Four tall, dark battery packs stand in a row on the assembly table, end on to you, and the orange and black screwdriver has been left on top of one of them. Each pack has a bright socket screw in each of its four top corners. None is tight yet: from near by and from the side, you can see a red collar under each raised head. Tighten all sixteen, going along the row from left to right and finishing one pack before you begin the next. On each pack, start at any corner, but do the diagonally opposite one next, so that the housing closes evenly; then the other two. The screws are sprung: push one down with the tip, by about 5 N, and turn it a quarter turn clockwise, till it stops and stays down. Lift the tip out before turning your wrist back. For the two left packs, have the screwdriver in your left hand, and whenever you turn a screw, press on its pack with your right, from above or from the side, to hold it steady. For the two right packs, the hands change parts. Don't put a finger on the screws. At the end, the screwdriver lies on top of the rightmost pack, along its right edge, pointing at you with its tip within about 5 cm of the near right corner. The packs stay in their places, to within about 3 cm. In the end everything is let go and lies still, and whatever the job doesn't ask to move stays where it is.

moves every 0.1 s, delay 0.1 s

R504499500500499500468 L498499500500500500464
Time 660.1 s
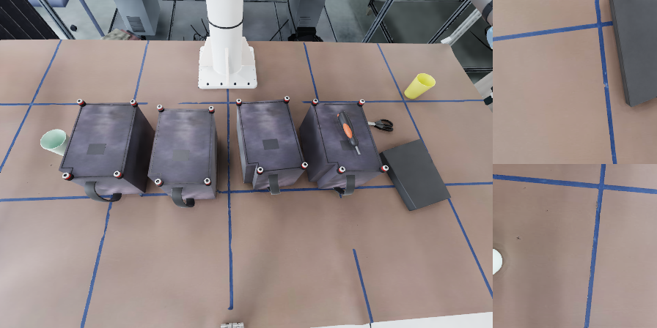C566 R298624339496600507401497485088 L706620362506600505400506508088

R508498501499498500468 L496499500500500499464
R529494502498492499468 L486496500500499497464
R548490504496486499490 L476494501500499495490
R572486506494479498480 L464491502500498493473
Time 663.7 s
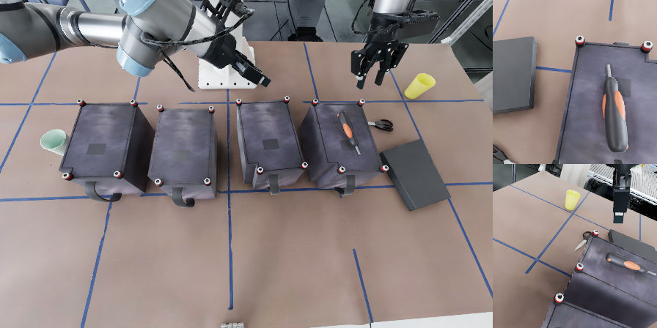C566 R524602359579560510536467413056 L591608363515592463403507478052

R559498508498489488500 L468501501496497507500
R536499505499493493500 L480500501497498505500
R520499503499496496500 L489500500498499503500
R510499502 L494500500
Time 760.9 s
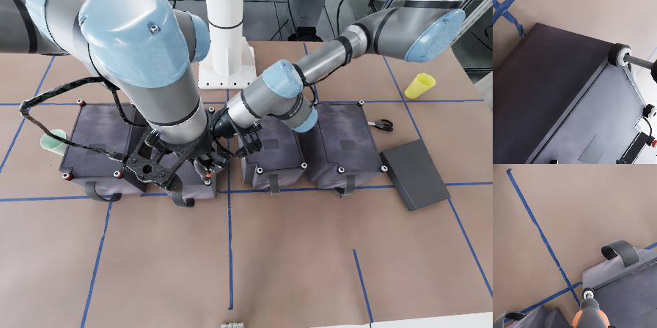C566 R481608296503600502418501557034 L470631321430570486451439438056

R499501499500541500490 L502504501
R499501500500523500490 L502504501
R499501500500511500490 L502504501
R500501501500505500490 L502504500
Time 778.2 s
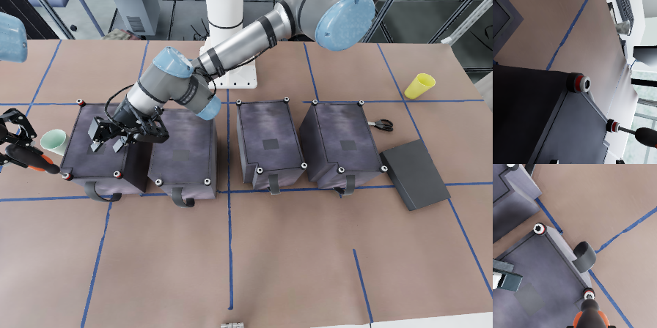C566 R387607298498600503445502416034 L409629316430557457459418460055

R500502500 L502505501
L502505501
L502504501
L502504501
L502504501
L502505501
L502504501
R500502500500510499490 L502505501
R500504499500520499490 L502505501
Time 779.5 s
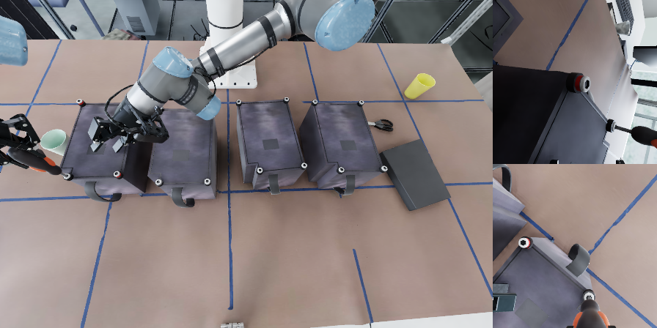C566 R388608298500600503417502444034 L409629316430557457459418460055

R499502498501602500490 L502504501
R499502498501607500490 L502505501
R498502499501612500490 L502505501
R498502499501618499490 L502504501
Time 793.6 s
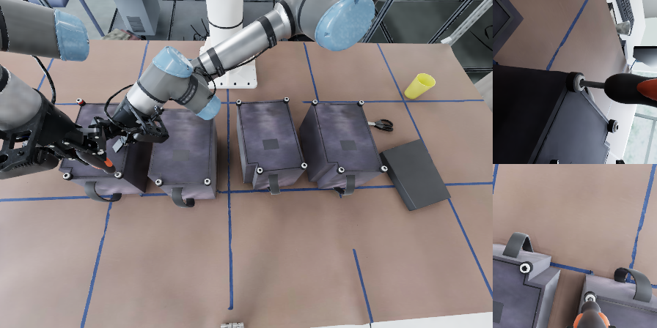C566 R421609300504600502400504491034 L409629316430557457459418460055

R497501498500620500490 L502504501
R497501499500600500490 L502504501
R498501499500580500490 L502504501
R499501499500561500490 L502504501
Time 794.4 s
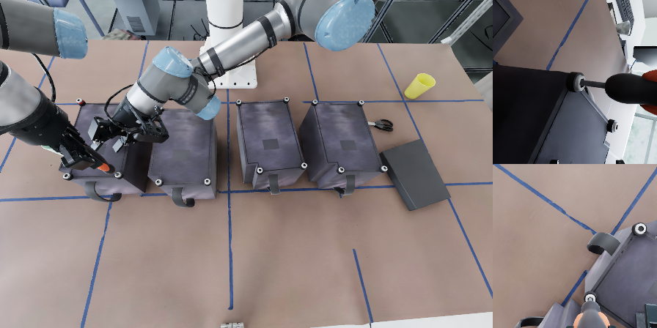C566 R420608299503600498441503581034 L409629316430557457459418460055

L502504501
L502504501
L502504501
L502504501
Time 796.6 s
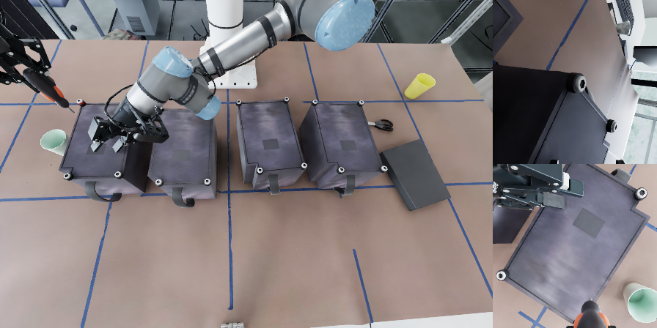C566 R379603351502600504427504431034 L409629316430557457459418460055

R490511538500473499490 L502504501
R495507520500485499490 L502504501
R498504509500493500490 L502504501
R499502504499496500490 L502504501
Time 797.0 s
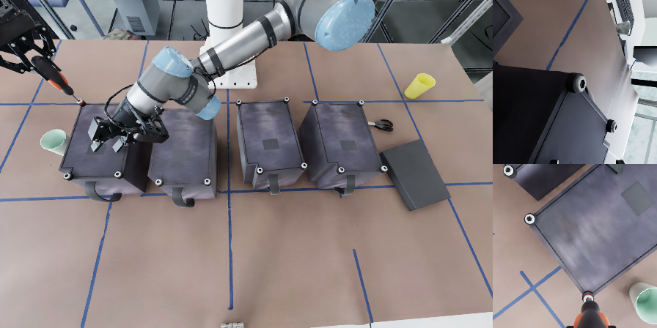C566 R377605360501600504444504417034 L409629316430557457459418460055

L502504501
L502504501
L502504501
L502504501
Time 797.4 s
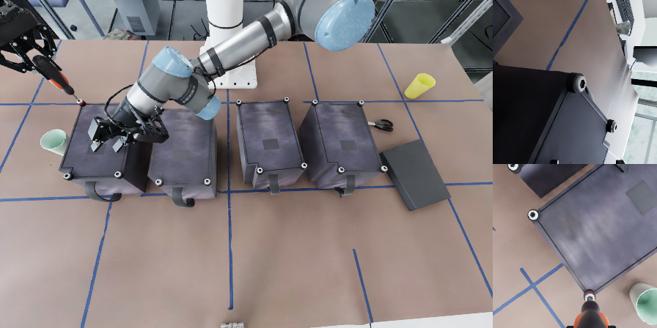C566 R376605360501600503446503416034 L409629316430557457459418460055

L502504501
L502504501
L502504501
R500501500 L502504501
R500502501 L502504501
R500503501 L502504501
R500505501 L502504501
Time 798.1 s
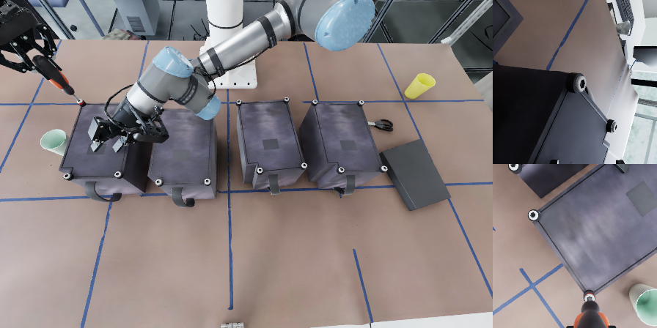C566 R377605360501600503446503416034 L409629316430557457459418460055

R499506501 L502504501
R499507500 L502504501
R499505500 L502504501
R499504500 L502504501
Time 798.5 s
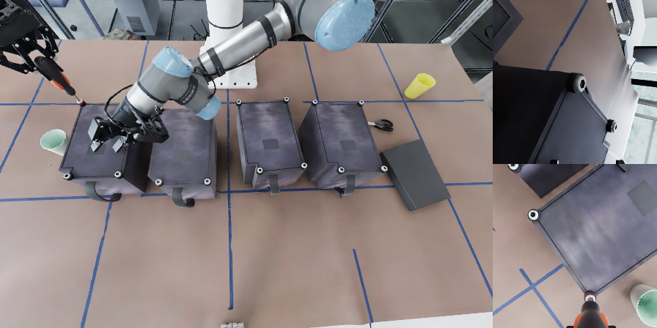C566 R377606360501600503446503416034 L409629316430557457459418460055

R499503500 L502504501
R499502500 L502504501
L502504501
L502504501
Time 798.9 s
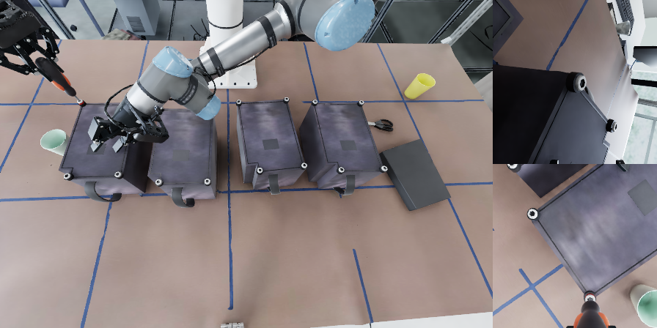C566 R377607360501600503446503416034 L409629316430557457459418460055

L502504501
L502504501
L502504501
L502504501
R500502500500511500490 L502504501
R501504499500521500490 L502504501
R501504499500545500490 L502504501
R501503498500567500490 L502504501
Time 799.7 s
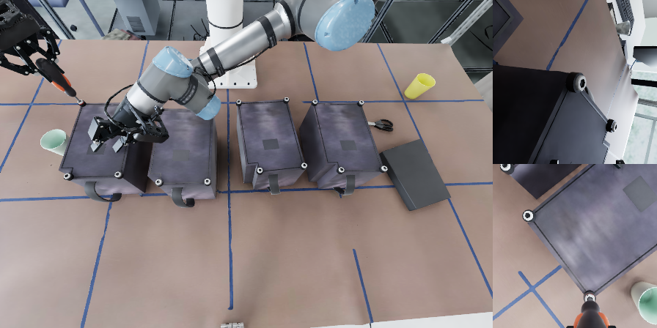C566 R376608360501600503437503422034 L409629316430557457459418460055

R501502498500584500490 L502504501
R500501498500595499490 L502504501
R500500498500602499490 L502504501
R499500498500608499490 L502504501
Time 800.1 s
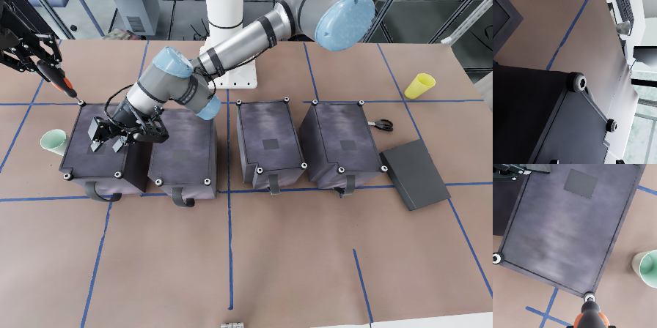C566 R377608360503600502406503467034 L409629316430557457459418460055

R498500498500614499490 L502504501
R498500498500619499490 L502504501
R498500499500599499490 L502504501
R499500499500580500490 L502504501
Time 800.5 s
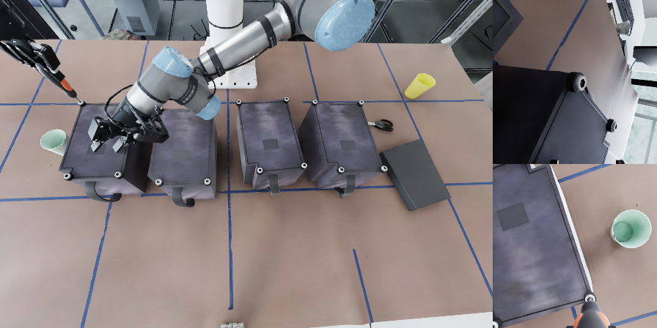C566 R376608360503600499409504542034 L409629316430557457459418460055

R499500500500560500490 L502504501
R500500500500540500490 L502504501
R500500500500523500490 L502504501
R500500500500511500490 L502504501
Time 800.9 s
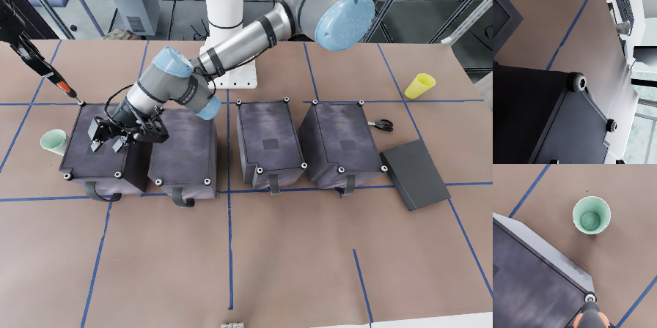C566 R376608359503600497439504579034 L409629316430557457459418460055

R500500500500505500490 L502504501
L502504501
L502504501
L502504501
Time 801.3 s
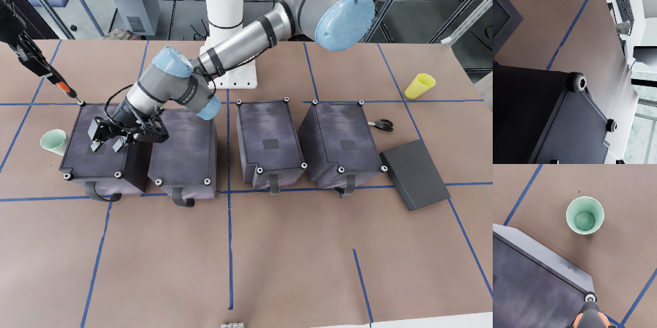C566 R376608359502600497442504582034 L409629316430557457459418460055

L502504501
R500499500 L502503501
R500487500 L502496501
R500474500501499500490 L502488501
R502469495506491503490 L509476502
R505467491511483505490 L516463502
R508475485519472506490 L529458502
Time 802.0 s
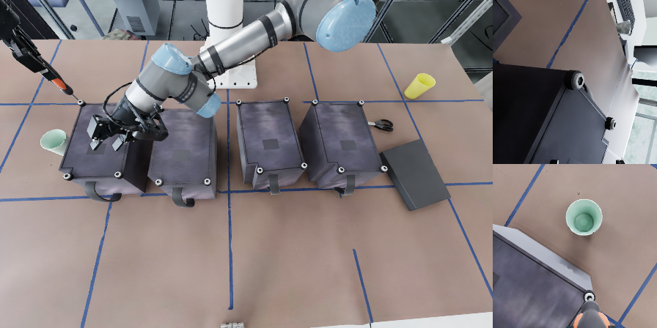C566 R376603359501600500440500580034 L410626317430558458458419459055

R510483480526464506490 L539456503
R512493476532458503490 L550457506
R514499473537455498490 L558458508
R515505472539455491490 L564459509
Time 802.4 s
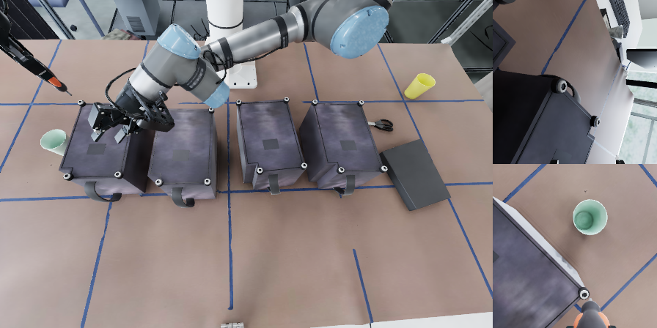C566 R378601353492597521419481556034 L419616319430558458458419459055

R516509470541456485490 L568459510
R518516469542458476490 L571460510
R518521467542461470490 L573461511
R516533472535469471490 L569464510
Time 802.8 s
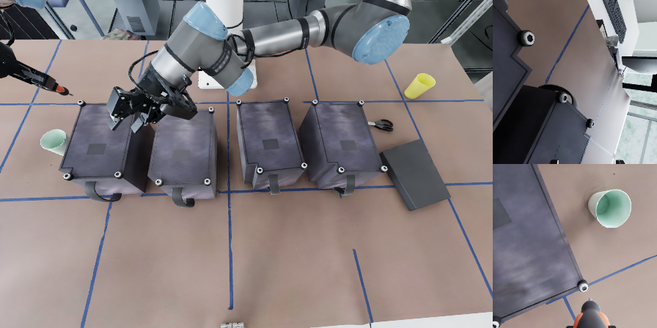C566 R381604347489587548404478517034 L435607321430558458458419459055

R514543476528476473490 L565467510
R511538483519485480490 L550474507
R508530490511491487490 L537480505
R505518495506496493490 L524487503
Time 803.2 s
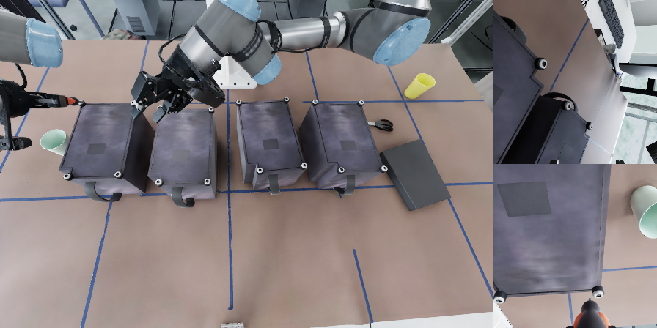C566 R383613341495576565400497496034 L448600324430558458458419459055

R503509498503498496490 L515492501
R502504499 L509495500
R502502499 L505497499
R502500499 L504498499
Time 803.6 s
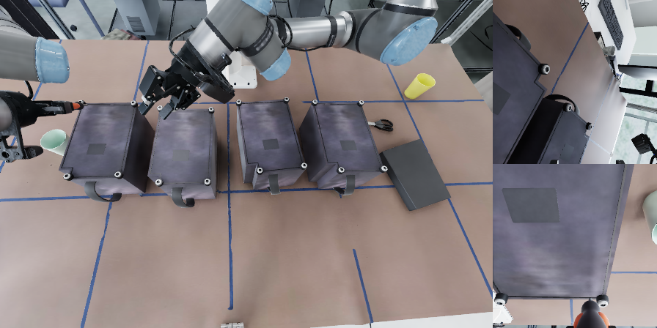C566 R384615341496574567400500495034 L451598324430558458458419459055

L503498499
L502499500
hold
hold
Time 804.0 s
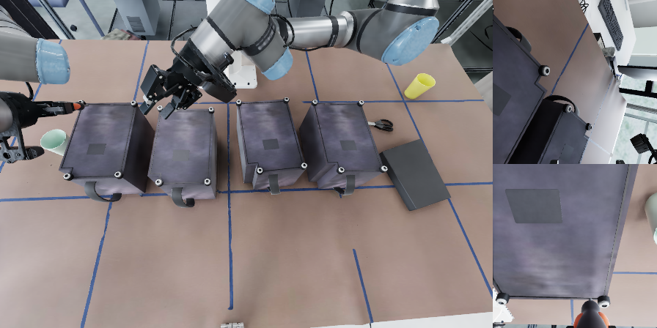C566 R384615341497574567400500494034 L452598324430558458458419459055

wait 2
R499501500
R499502500
R500507496
R500513492
R500523485
R501531478
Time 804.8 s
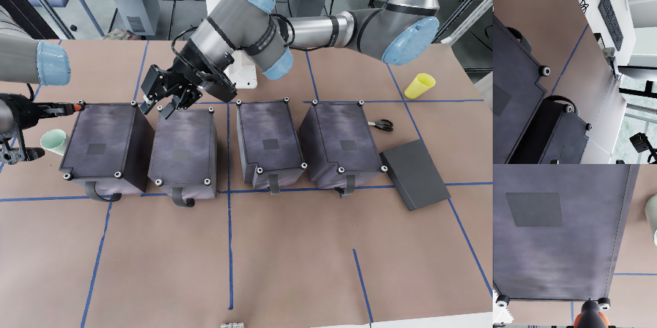C566 R384617340497574567400500495034 L452598324430558458458419459055

R502539475
R501544475
R501541480
R501536484
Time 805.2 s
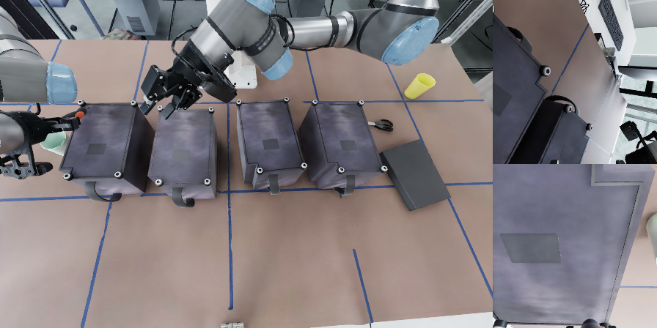C566 R384626334496574567400500495034 L452598324430558458458419459055

R501525490
R501517494
R501510497
R500506498
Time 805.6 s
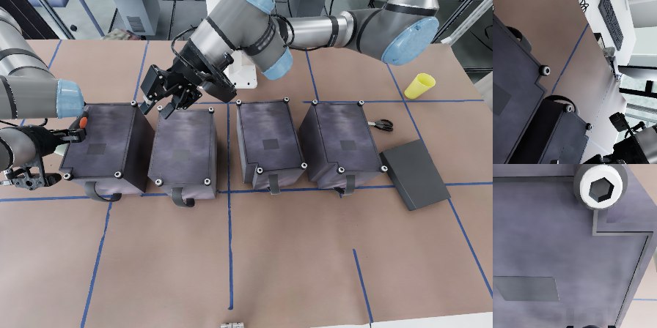C566 R384632331496574567400500495033 L452598324430558458458419459055

R500503499
hold
hold
hold
R500501500500500500520
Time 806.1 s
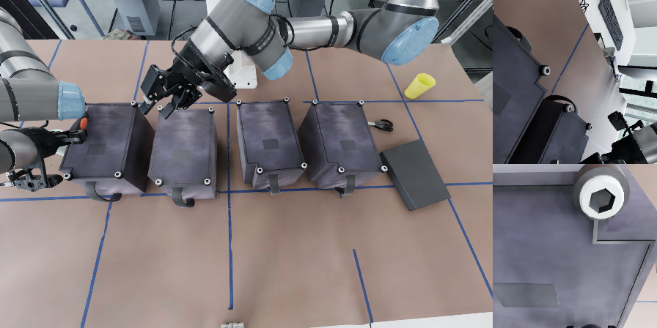C566 R384633331497574567400500495033 L452598324430558458458419459055

R500500500500500500520
R500499499500500500520
R500498499500500500520
R501479490500500500518
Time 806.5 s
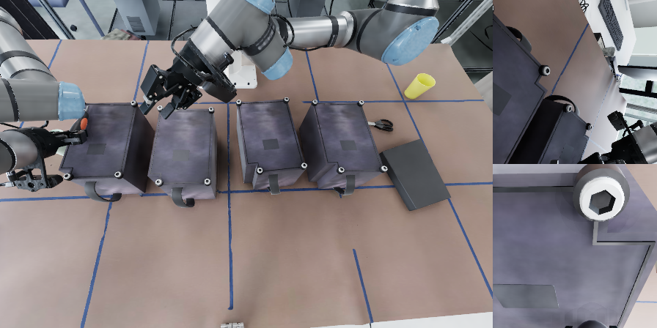C566 R385633331497574567400500495052 L452598324430558458458419459055

R501461481
R501435473
R500416468
R500408470
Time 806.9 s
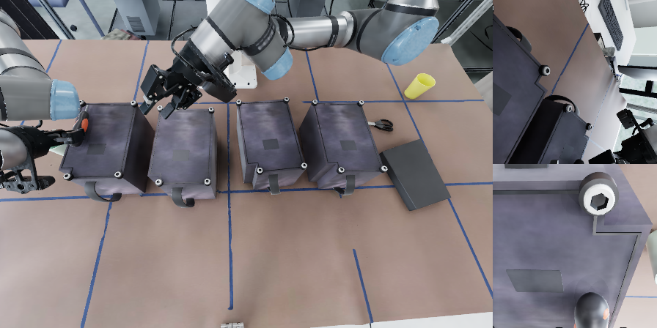C566 R385623327496574567400500494053 L452598324430558458458419459055

R500407474
R500425481
R499443487
R499464493
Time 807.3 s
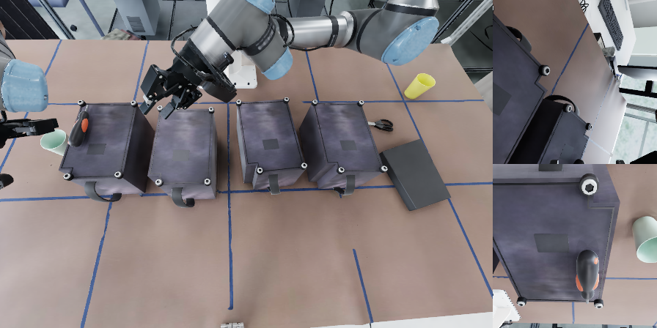C566 R386603321497574567400500494053 L452598324430558458458419459055

R499479496
R499489498
R499494499
R499496499
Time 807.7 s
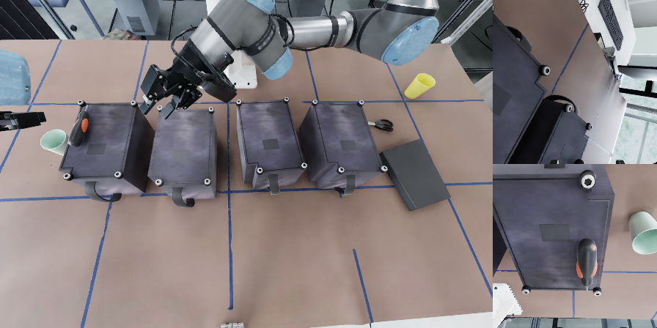C566 R386598320497574567400500494053 L452598324430558458458419459055

R499497499
R499498500
hold
hold
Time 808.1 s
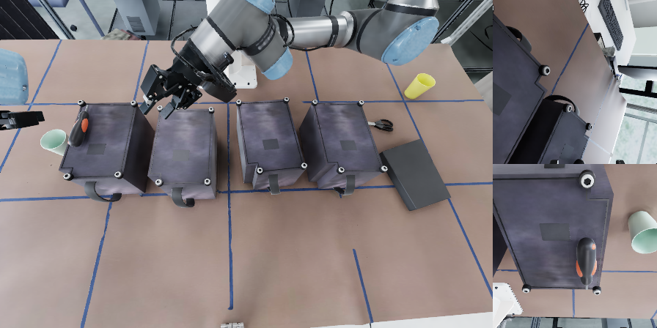C566 R385597320497574567400500495053 L452598324430558458458419459055

hold
hold
hold
hold
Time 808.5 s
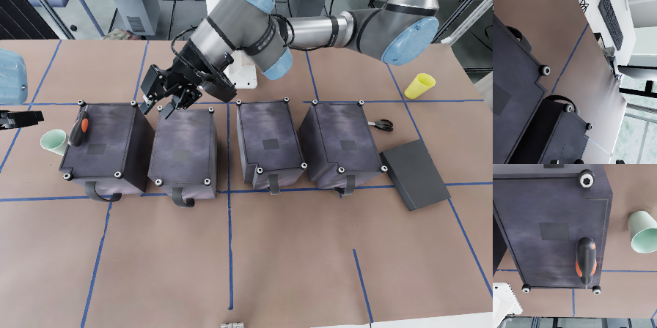C566 R385597320497574567400500495053 L452598324430558458458419459055

hold
hold
hold
hold
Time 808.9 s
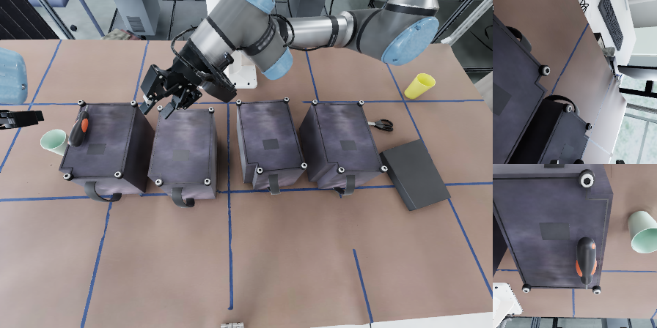C566 R385597320497574567400500494053 L452598324430558458458419459055

hold
hold
hold
hold
